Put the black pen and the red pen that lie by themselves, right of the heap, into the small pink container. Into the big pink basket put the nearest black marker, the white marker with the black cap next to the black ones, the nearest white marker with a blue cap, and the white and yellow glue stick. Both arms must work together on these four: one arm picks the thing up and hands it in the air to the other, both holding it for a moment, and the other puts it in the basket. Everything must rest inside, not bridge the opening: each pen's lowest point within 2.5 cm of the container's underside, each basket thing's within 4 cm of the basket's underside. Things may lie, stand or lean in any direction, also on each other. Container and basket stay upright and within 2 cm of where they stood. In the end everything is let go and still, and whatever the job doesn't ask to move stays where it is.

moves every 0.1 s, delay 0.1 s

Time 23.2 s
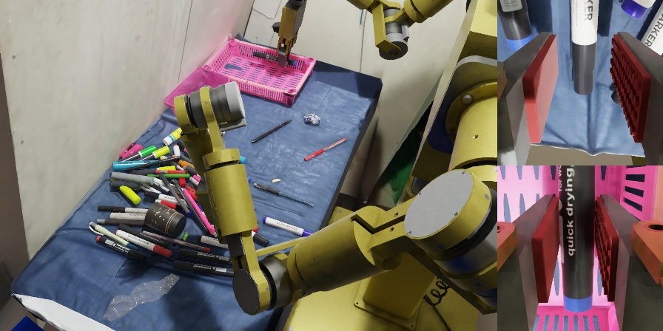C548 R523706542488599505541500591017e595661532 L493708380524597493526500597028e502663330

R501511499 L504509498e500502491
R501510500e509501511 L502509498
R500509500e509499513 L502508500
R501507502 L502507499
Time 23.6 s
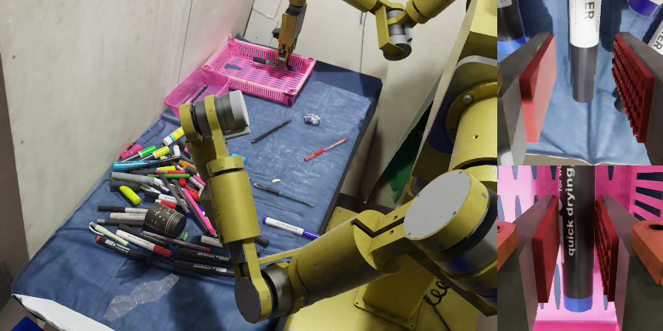C548 R522710542488599505541501591017e597662533 L494712379524597493525500597029e502664327

R501505500 L502505499
R501504500 L501504499
R500502500500501500514 L500502500500499500480
R500500500500500501510e503499505 L500500500500499500480
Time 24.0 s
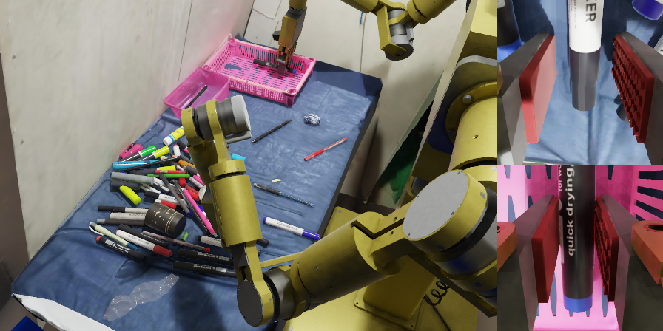C548 R523712542488599505541501591017e599663535 L495714379524597493525500597026e503665327

R500500500500500500508e503498506 L500500500500500500487
hold
hold
hold
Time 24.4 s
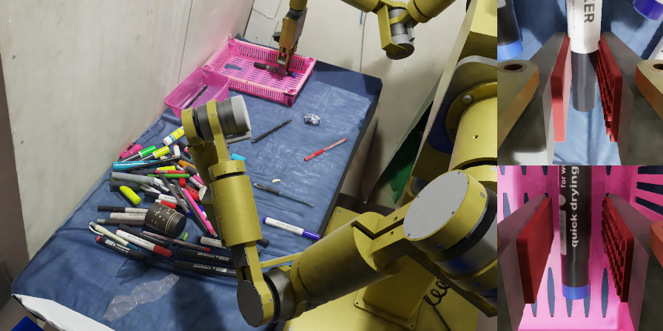C548 R523713542488599505541500591025e599662536 L495714379524597493525501597013e503665327

R500490499 L501489502500500500505
R500480499 L501478504
R496470493498499502500 L502469518503500500500
R494464487496499502500 L504464531505500499500
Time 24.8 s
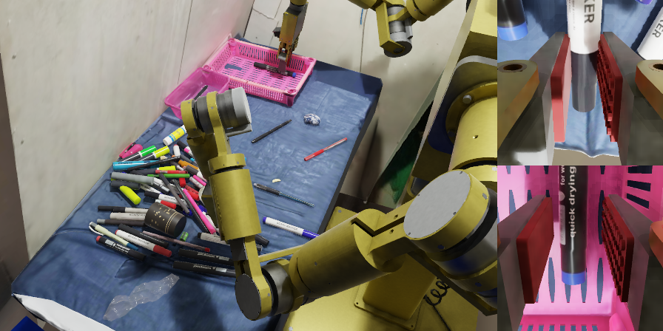C548 R523707542488599505541500591025e597660536 L495708380524597493525501597013e502663330

R490465478492499503540 L506463540507501498500
R486466469490499504540 L506464545510501498500e490478523
R484467463488498504531 L507465547512500497500e490480516
R483467458485497505512e483487491 L507467545513501496500
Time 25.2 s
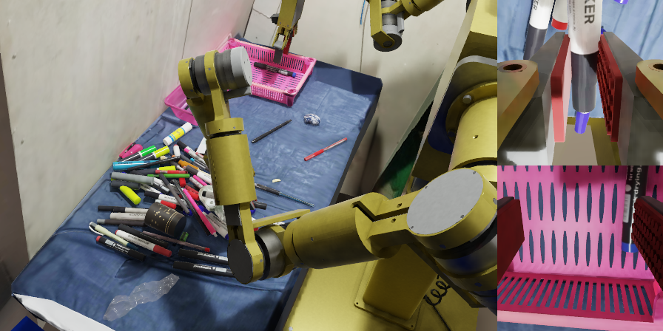C548 R519692531484598492539514591059e590655533 L498692398527596506525487596013e499655341

R483468456485498505500 L507467545514501496500
R483468455485498505500 L508467545514500497500
R483468454485498505500 L509467545514500497500
R483469455485498505500 L509467545514501496500e493485505
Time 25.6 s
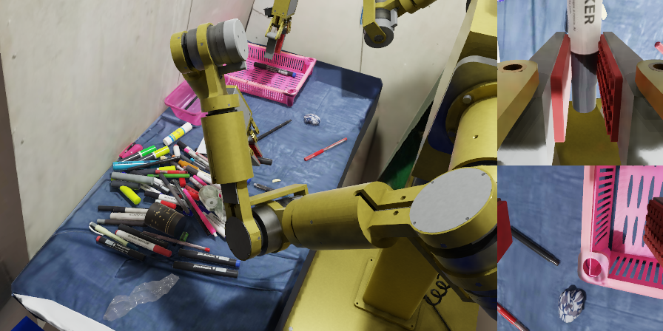C548 R512679511477592469534538586065e583651528 L501678418532591525524466591013e498649348

R483469454485497505500 L509467545514501496500e490484502
R484469454485497505500e492493494 L507469542513500497500
R485468454485498505500e495494497 L509468543514501496500
R486469456485497504500 L511467544514501496500
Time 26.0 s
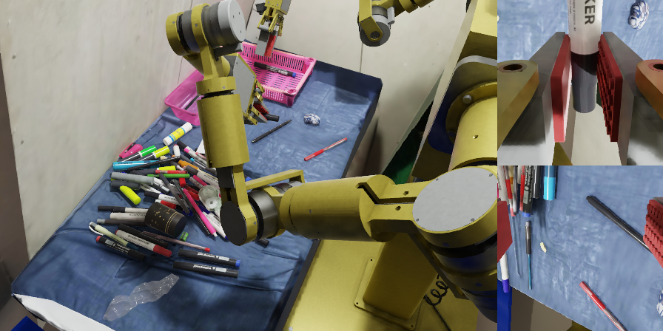C548 R504665491472580447527559576065e579648522 L505664438538581544522446581013e496644351

R486471457485497504500 L511470541513500496500e495491501
R487472459485498505500 L511471538514501496500e492492496
R490476466486498504500e503503503 L507478529512500497500
R493481472488498503500e506503511 L507482524510500497500
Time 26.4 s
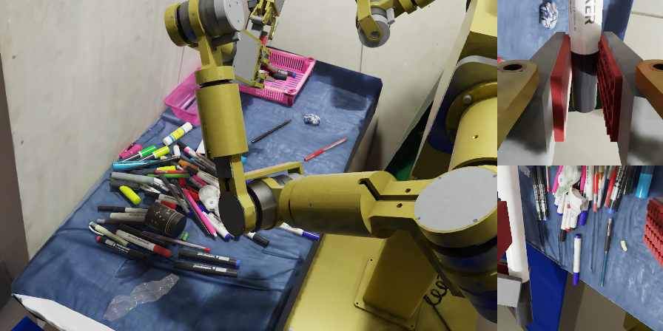C548 R498651472469564429519577561065e577648517 L509651456543568560519429567013e496642353

R496490484493498502500 L505487517507501498500e495497495
R497494489495499501500 L503492511505500499500e490494490
R499496494497500500460e503501507 L500498504
R500499498500500500460e503500510
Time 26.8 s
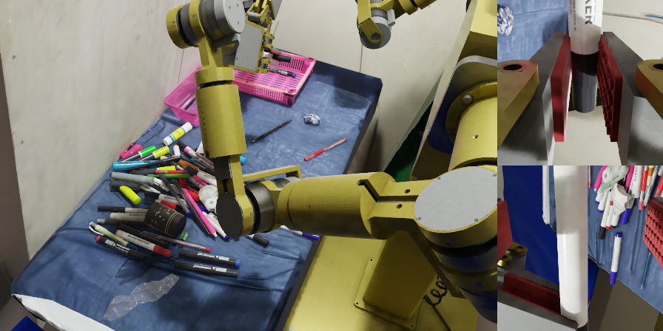C548 R496647465469554422516584552061e578649519 L511646463544560566517421559013e495642352

R501502501501500500460
R501500500500500500473
R500500500500500499492
R500500500500500499492
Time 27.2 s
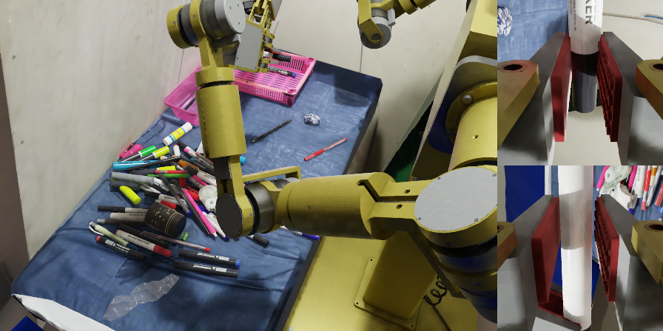C548 R496647465469554422515584552017e579649520 L511645463544560567517421559013e495641351

R500500500500500500492
hold
hold
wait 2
L499499500500500500540
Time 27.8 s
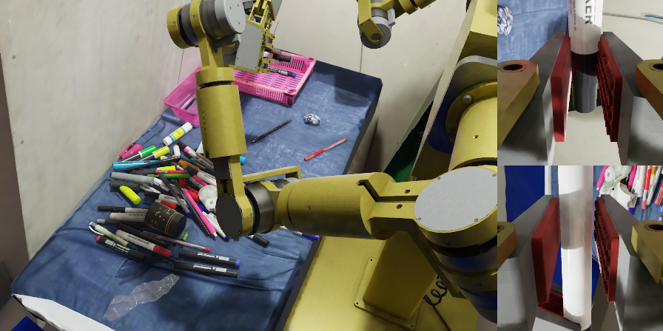C548 R496647465469554422516584552017e579649520 L511646463544560567517421560013e495641351

L499499499500500500540
L493491490500500499540
L487483481499500499540e482484483
L491488488500500500530e486487486
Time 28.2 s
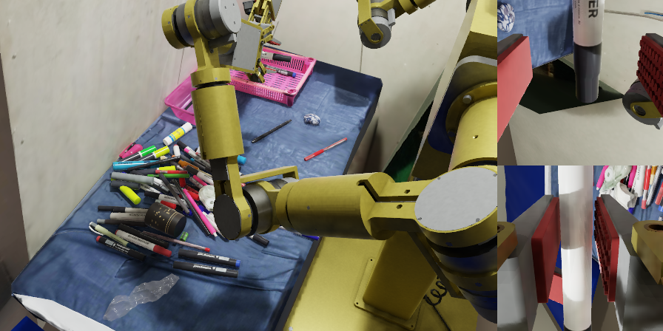C548 R496647465469555422516584552017e579649520 L510643460545560566517421559059e493641350

L496498497500500501518
L500500500500500500506
hold
hold
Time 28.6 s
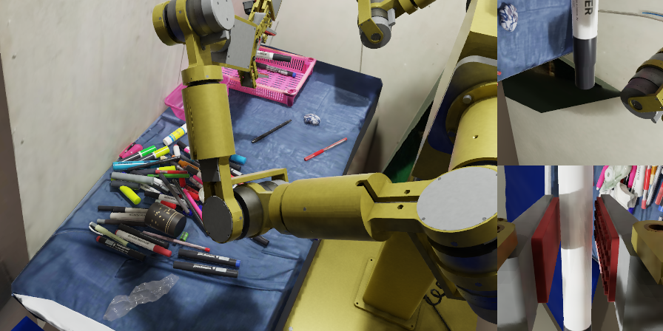C548 R496647465469555422516584552017e579649521 L508641457545560566518421559082e490638347

R499509506502501499490e501500501
R497533523510503496490e502500506
R496561545521504493490e503499512
R501577568529505491490e505498516
R510581588533505488490e506498518
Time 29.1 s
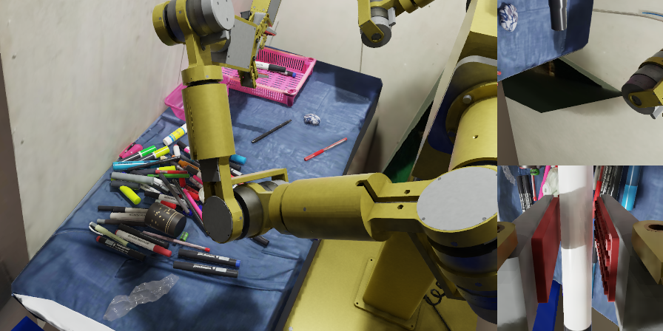C548 R495665479470573438524569569017e580648524 L508641457545560566518421559082e490638347

R519575601535505486490e506497518
R527560603534505486490e507498517
R531542594530503487490e507498516
R528526575523502489490e505498512
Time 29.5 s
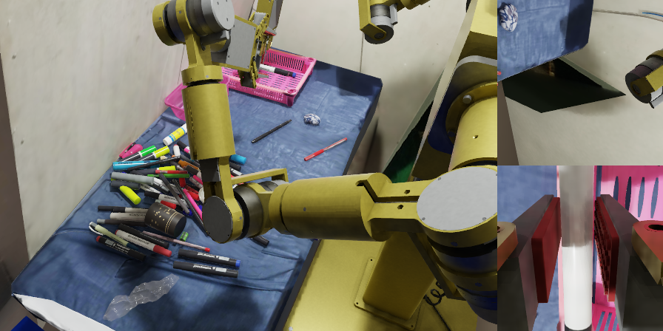C548 R504695522484598485538520590017e582647531 L508641457545560566518421559082e490638347

R518512545514501493490e503499507
R506504516505500498490e501499503
R501500502
R501500500
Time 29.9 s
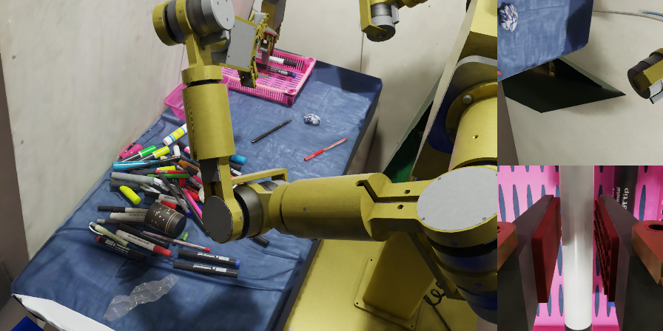C548 R510700539492600503541500591017e583647534 L508641457545560566518421559082e490638347

hold
hold
L502513494496500502500e500502499
L506548476486501506500e501508495
L510584451475502511500e503516490
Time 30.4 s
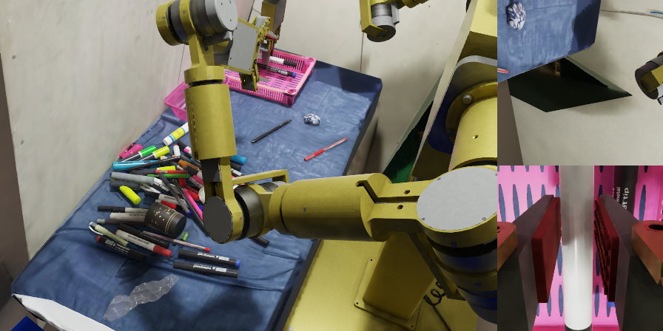C548 R510700539492600503540500591017e584647534 L509647455544565562520426564082e491639346

L510602428468503515500e505522487
L508602413466504517500e508526485
L505588407468503518500e509527484
L502566413473503517500e509524484
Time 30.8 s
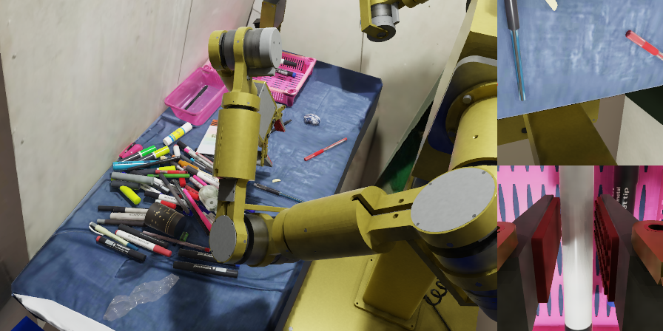C548 R510700539492600503541500591017e584647534 L512688422526594521535470589082e493647341

L500544431480503513500e508519488
L500523459488502508500e505511493
L501508486496501503500e502504498
L501501498
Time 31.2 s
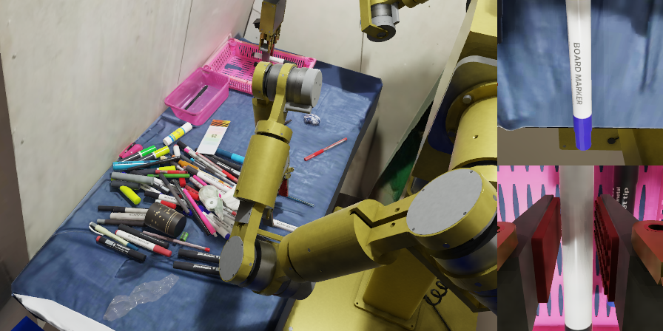C548 R510700539492600503541500591017e584647534 L512705397510599496541500591082e496654337

hold
hold
hold
R499505500 L503504499500499500460
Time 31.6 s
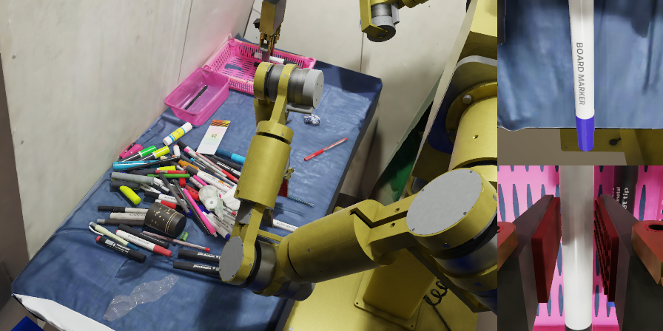C548 R510700539492600503541500591017e584647534 L512705397509599496541500591082e496655337

R499511500 L506507497500498500460
R500513500 L507508496500499500464e517518502
R501513500 L506508497500499500483e521521504
R501513500500501499490 L508509499
